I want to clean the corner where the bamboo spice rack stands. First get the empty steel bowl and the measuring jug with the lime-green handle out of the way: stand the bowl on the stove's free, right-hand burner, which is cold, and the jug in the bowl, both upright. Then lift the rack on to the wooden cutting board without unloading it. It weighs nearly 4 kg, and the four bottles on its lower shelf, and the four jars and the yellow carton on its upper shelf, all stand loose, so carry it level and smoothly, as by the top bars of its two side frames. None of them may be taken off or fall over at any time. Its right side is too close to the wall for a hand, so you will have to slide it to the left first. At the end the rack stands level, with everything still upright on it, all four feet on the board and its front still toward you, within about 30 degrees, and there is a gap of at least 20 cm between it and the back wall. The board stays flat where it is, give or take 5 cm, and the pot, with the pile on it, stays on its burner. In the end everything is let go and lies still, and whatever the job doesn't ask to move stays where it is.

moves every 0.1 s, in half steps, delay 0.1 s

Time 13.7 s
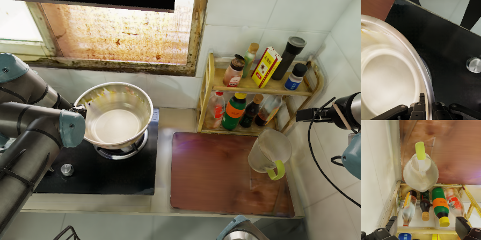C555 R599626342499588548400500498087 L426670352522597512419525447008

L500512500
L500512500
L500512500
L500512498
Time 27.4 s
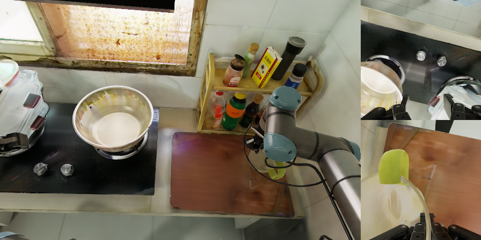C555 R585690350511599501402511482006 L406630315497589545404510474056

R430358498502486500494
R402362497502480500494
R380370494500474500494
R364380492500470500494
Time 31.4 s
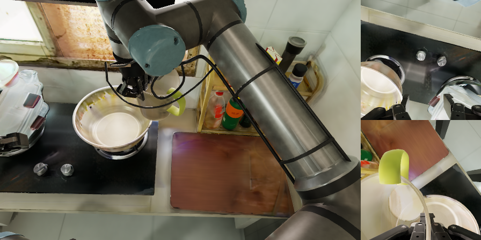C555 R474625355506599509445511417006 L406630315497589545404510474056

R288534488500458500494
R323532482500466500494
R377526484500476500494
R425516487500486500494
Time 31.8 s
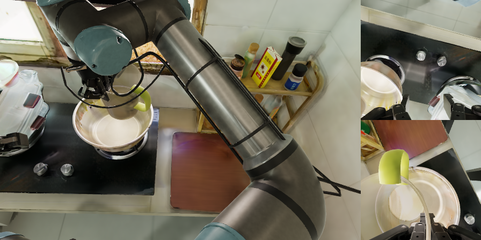C555 R452628354505599510458511410006 L406630315497589545404510474056

R460510493500492500494
R480506496
R490504499
R496502500
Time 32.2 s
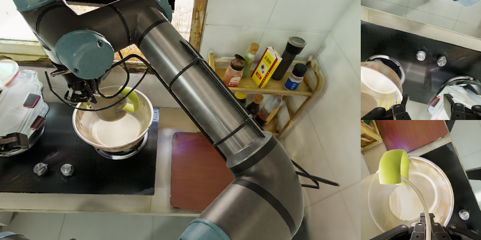C555 R446630353504599510462511408006 L406630315497589545404510474056

hold
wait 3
R502512500
R502524500
R502536500
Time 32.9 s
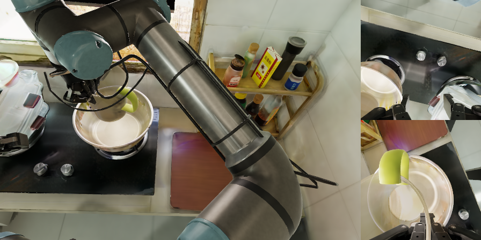C555 R445631353504599510463511408006 L406630315497589545404510474056

R502540498
R502542498
R502544498
R502534498
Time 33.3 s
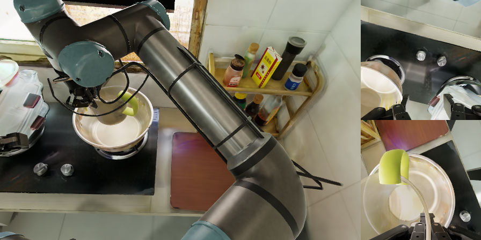C555 R445636353505599510463511408006 L406630315497589545404510474056

R502534498
R504536498
R504540498
R504542498
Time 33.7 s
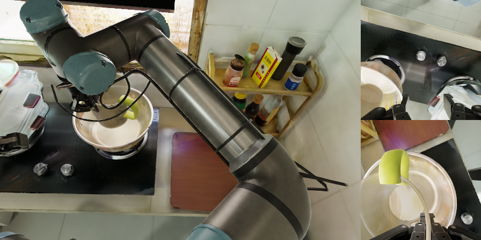C555 R445641353505599510463511408006 L406630315497589545404510474056

R502544498
R502544498
R502542498
R502540498
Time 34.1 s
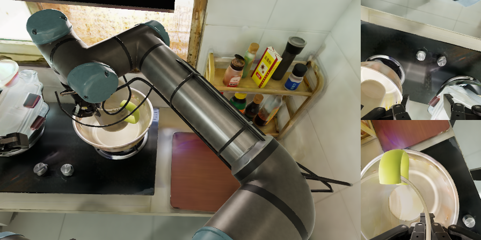C555 R445646353505599510463511408006 L406630315497589545404510474056

R502532498
R502528498
R502526498
R502524498
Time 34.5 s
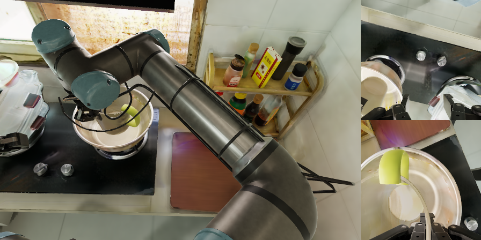C555 R445651353505599510463511408006 L406630315497589545404510474056

R502522498
R502520500
R502518500
R502516500
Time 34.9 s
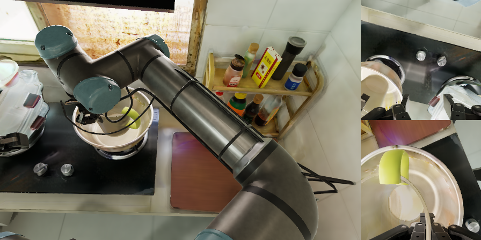C555 R445654353505599510463511408006 L406630315497589545404510474056

R502514498
R502512498
R502510498
R502510500
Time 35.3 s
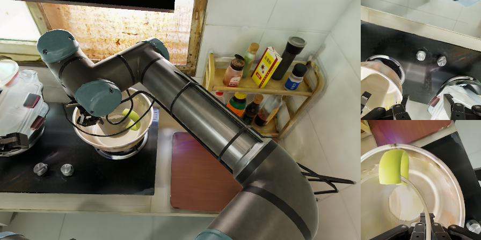C555 R445656353505599510463511408006 L406630315497589545404510474056

R502508500
R502508500
R502506500
R502506498
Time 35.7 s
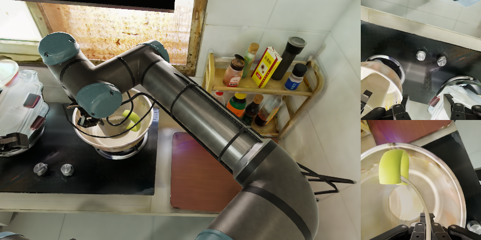C555 R445658353505599510463511408006 L406630315497589545404510474056

R502506498
R502506498
R502504500
R502504500
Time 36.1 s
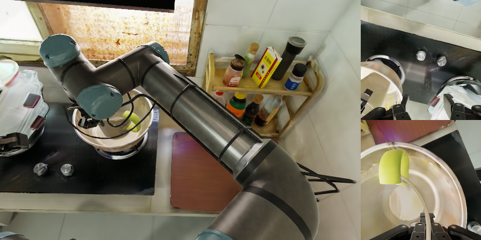C555 R445659353505599510463511408006 L406630315497589545404510474056

R502504500
R502504500
R502506498
R502506498
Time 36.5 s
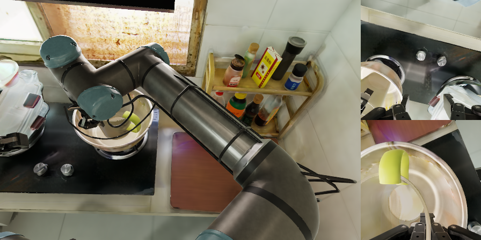C555 R445659353504599510463511408006 L406630315497589545404510474056

R502506498
R502506498
R502504498
R502504498
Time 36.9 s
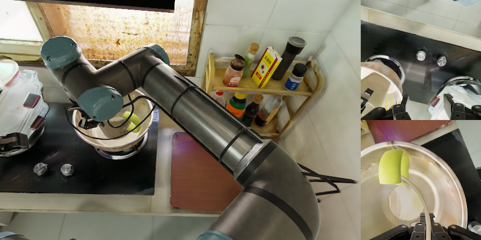C555 R445660353504599510463511408006 L406630315497589545404510474056

R504504498
R504504498
R504504498
R504504498
R502504498498500500527
R502504498498500500527
R502504498498500500527
R502504498498502500527
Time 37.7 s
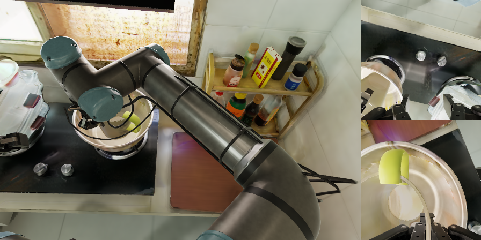C555 R445660353504599510463511408009 L406630315497589545404510474056

R504502500500502498521
R504502500500502498505
hold
hold
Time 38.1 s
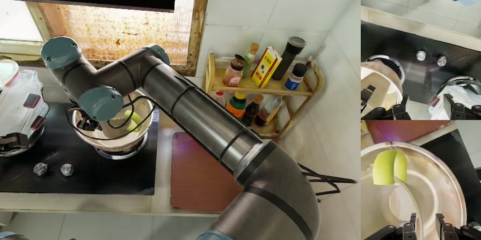C555 R446660352504599510462510408033 L406630315497589545404510474056

hold
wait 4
R498486498
R496472498
R497434492
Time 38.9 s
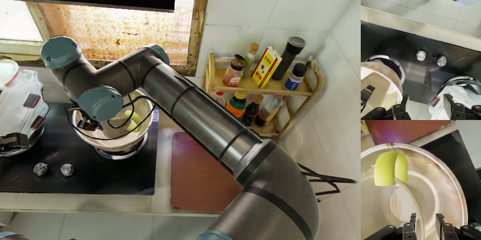C555 R446660353505599510462511408033 L406630315497589545404510474056

R498400486
R523380460501508512500
R546372435503516525500
R566374415504522535500
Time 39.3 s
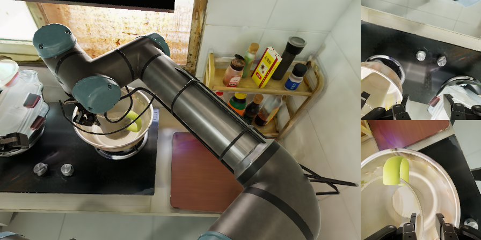C555 R446650351504599510461511408033 L406630315497589545404510474056

R581384405506528539500
R572410416504524535500
R561430428505520529500
R542456452504514519500
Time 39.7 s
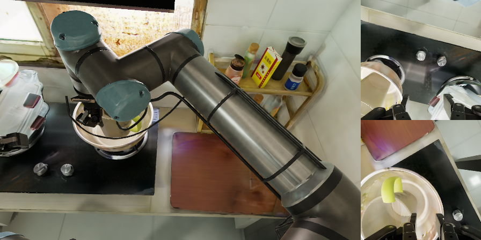C555 R454636341491599512451506413033 L406630315497589545404510474056

R526472471503508512500
R516486484501504506500
R509492493
R504496496
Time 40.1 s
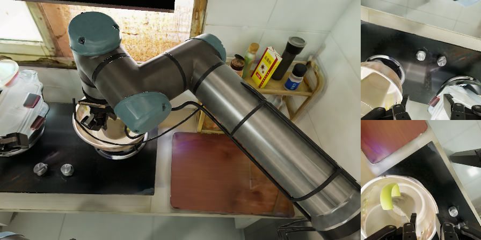C555 R458632336485598514447504415033 L406630315497589545404510474056

R502498498
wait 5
R509498509500502500500
R533496530500508500500
R571490565500518500500
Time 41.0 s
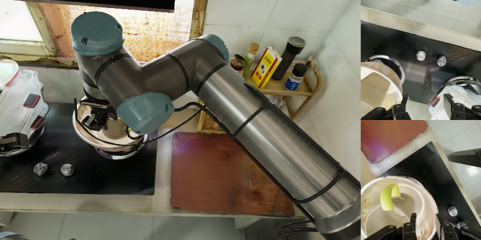C555 R459632337485598514446504416033 L406630315497589545404510474056

R619484600500528502500
R672480632500540502500
R724476657502550502500
R687480624502542502500
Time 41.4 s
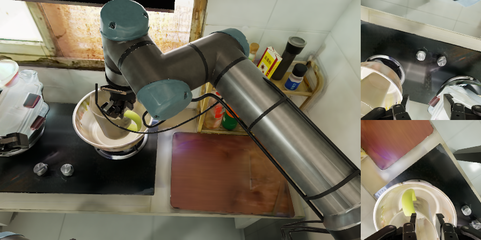C555 R471630347486598516438503422033 L406630315497589545404510474056

R721478626502548502500
R756476622502554502500
R711480595502544500500
R751478593502552500500
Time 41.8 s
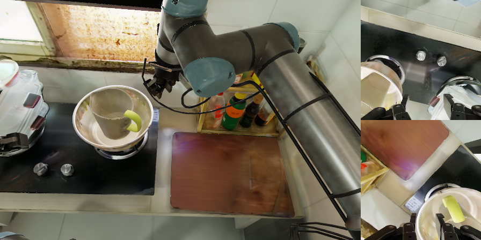C555 R498627363488597519423503436033 L406630315497589545404510474056

R783478581502558500500
R731482561502546500500
R760480548502552502500
R776480530502556502500
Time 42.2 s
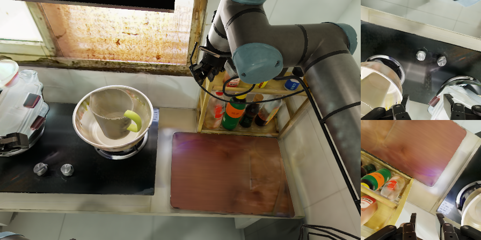C555 R532624375493597522410504456033 L406630315497589545404510474056

R721486517502546500500
R737484503502550500500
R737486487502550500500
R740486475502550500500
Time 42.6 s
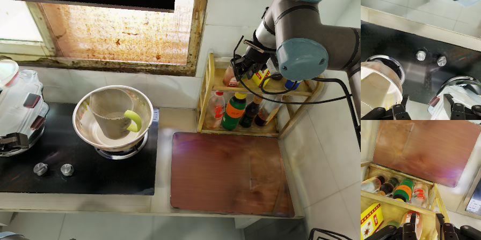C555 R558622377497597524404503474033 L406630315497589545404510474056

R725488465502548500500
R692490462502542500500
R643492466502532500500
R591496476500520500500
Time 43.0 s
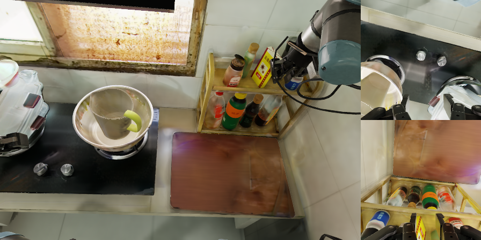C555 R585621374502597525400503494033 L406630315497589545404510474056

R552498486500512500500
R525500493
R513500495
R504500496
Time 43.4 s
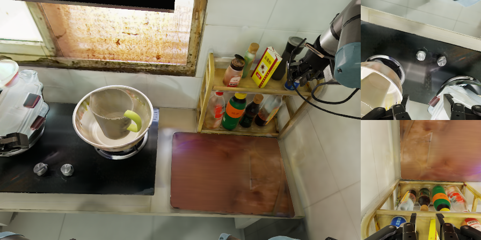C555 R593620371503597526400503500033 L406630315497589545404510474056

R502500498
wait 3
L503496508
L514484532500502500500
L532464568502504502500
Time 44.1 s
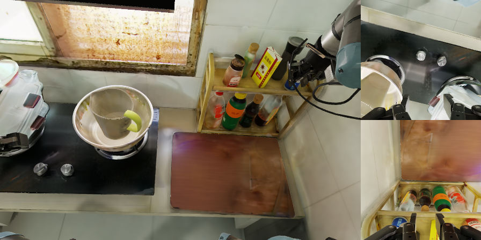C555 R594620371504597525400503501033 L406630315497589545404510474056

L559442616504508502500
L590426663506510505500
L629414708507512505500
L611432672507510505500
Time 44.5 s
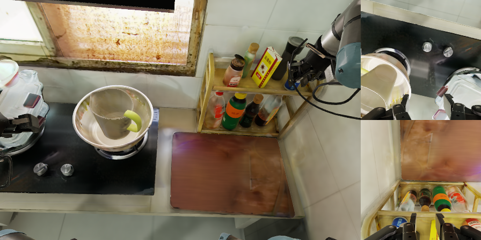C555 R594620371504597525400503501033 L412625327498589546403510476056

L648434698509512505500
L688440719511514505500
L661456678509512505500
L706464701509512505500
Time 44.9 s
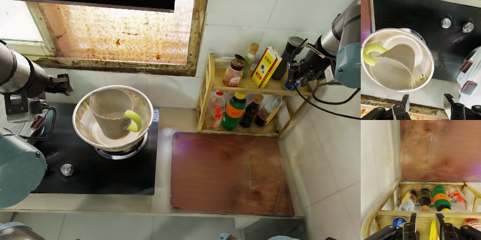C555 R593620371504597525400503501033 L432615354498587550402508483056

L660478647508510503500
L712486669510512503500
L667494626508508501500
L723504648510510501500
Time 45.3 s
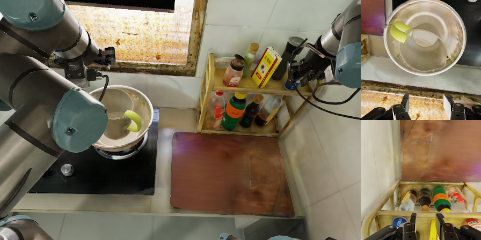C555 R594620371504597525400503501033 L451613372499585553401507487056

L675508611508508501500
L731522627510510501500
L680520595508508501500
L730536605510510501500
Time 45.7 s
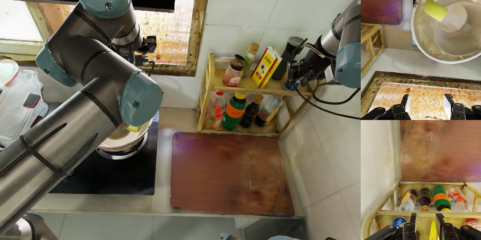C555 R594620371504597525400503501033 L475614387501583556401507491056

L764552603510512501500
L718546581508510501500
L735558573508510499500
L727562558508510499500
